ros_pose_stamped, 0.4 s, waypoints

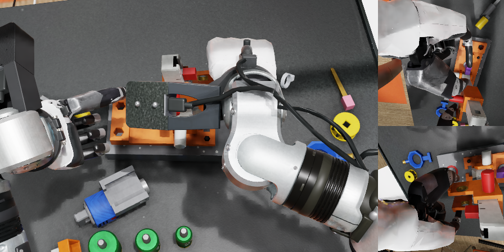R 405 -40 126, 3 14 -99, 99 -16 1, 42, tips 11 77 184, 0 134 184, -11 82 116, -28 85 117, -46 87 119. L 399 80 167, 48 -78 -40, -22 -55 81, 25, tips 6 -84 183, -4 -125 180, -16 -83 118, -33 -83 117, -51 -87 118. Camera 94 36 769, 39 -5 -92, -14 -99 0
right_pose: {position: {x: 0.4053, y: -0.0395, z: 0.1258}, orientation: {x: -0.758, y: -0.649, z: -0.057, w: 0.042}}
right_gripper: {position: 0.0418}
right_thumb: {thumb_x: 0.0108, thumb_y: 0.0767, thumb_z: 0.1845}
right_index: {index_x: -0.0003, index_y: 0.1336, index_z: 0.1840}
right_middle: {middle_x: -0.0107, middle_y: 0.0824, middle_z: 0.1163}
right_ring: {ring_x: -0.0281, ring_y: 0.0848, ring_z: 0.1171}
right_little: {little_x: -0.0460, little_y: 0.0872, little_z: 0.1190}
left_pose: {position: {x: 0.3993, y: 0.0800, z: 0.1673}, orientation: {x: 0.836, y: 0.022, z: 0.273, w: 0.475}}
left_gripper: {position: 0.0247}
left_thumb: {thumb_x: 0.0058, thumb_y: -0.0839, thumb_z: 0.1827}
left_index: {index_x: -0.0041, index_y: -0.1253, index_z: 0.1800}
left_middle: {middle_x: -0.0156, middle_y: -0.0832, middle_z: 0.1176}
left_ring: {ring_x: -0.0330, ring_y: -0.0833, ring_z: 0.1168}
left_little: {little_x: -0.0508, little_y: -0.0871, little_z: 0.1180}

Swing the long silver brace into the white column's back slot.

right_pose: {position: {x: 0.4056, y: -0.0386, z: 0.1262}, orientation: {x: -0.757, y: -0.649, z: -0.063, w: 0.042}}
right_gripper: {position: 0.0481}
right_thumb: {thumb_x: 0.0108, thumb_y: 0.0778, thumb_z: 0.1842}
right_index: {index_x: -0.0003, index_y: 0.1334, index_z: 0.1839}
left_pose: {position: {x: 0.3837, y: 0.1127, z: 0.1272}, orientation: {x: 0.892, y: -0.096, z: 0.298, w: 0.324}}
left_gripper: {position: 0.0282}
left_thumb: {thumb_x: 0.0058, thumb_y: -0.0847, thumb_z: 0.1824}
left_index: {index_x: -0.0041, index_y: -0.1245, index_z: 0.1798}
